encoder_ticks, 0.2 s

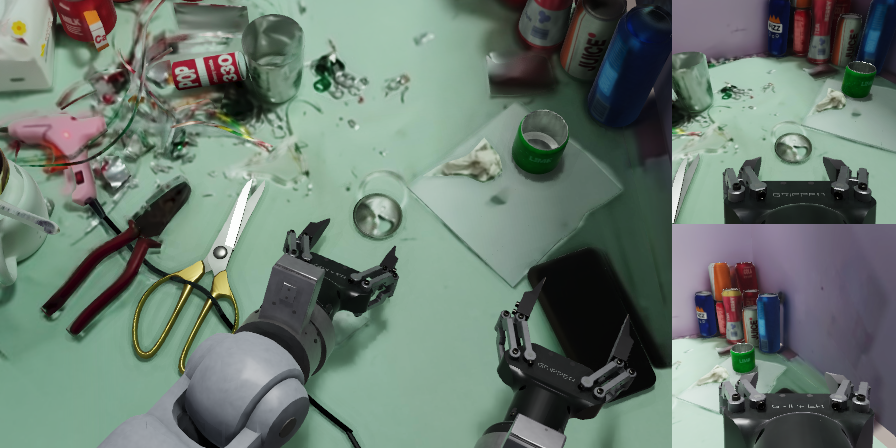R joints -84 65 -8 117 25 -3 76, 400 -270 124, 79 -53 -31, -56 -83 0, 80. L joints 53 -73 17 -92 -33 33 -19, 535 -81 29, 70 -43 -57, -53 -85 0, 75. Camera 84 1 1017, 43 -5 -90, -12 -99 0
1093,2788,1952,3381,2331,2013,2917,80,2655,1221,2246,1006,1671,2424,1831,75

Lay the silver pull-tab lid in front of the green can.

1093,2788,1952,3381,2331,2013,2917,80,2653,1221,2246,1005,1671,2424,1832,76
